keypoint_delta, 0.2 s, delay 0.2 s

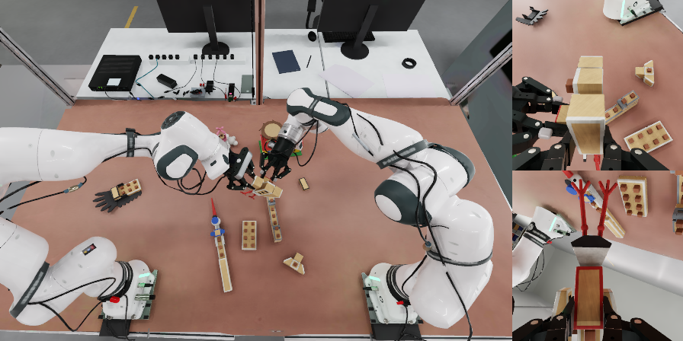R 29 768 336, -49 30 -81, 84 42 -35, 32. L -17 723 310, 57 81 -16, -41 11 -91, 32. Camera 1046, -1 90 44, 100 1 0

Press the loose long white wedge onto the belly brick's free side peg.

R500500500527513489474487511 L503500500512496530486503473
